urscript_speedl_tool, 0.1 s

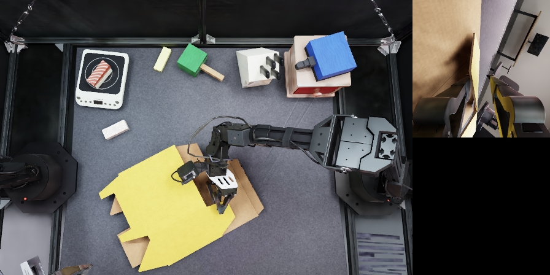R 38 802 -82, -4 45 -89, 30 -85 -44, 23. L -263 663 -196, 62 72 32, -45 -1 89, 0. Camera 857, 0 99 14, 100 0 0

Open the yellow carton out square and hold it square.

speedl(in_tool([-0.017, 0.036, -0.180, 0.02, -0.03, 0.01]), a=5) # right
rq_move(143) # right
speedl(in_tool([0.000, 0.000, 0.000, 0.00, 0.00, 0.00]), a=5) # left
rq_move(254) # left
